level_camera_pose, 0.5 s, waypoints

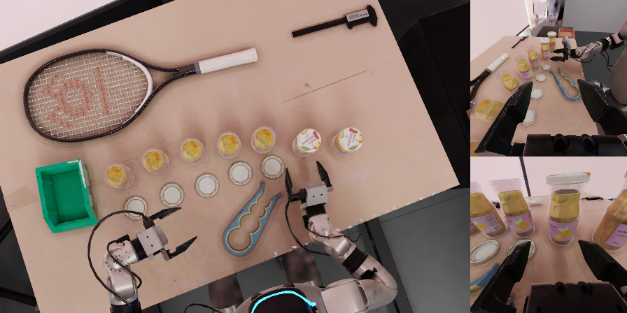R 178 1344 107, -23 24 94, 97 4 23, 79. L -112 1181 -32, 84 31 45, 48 0 -88, 70. Camera 1392, 0 99 10, 100 0 0
R544836277477524594597504523079 L472795242584531545548500412070

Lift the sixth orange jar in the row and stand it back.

R550833280474509596597501526080 L472795242584531545548499412071
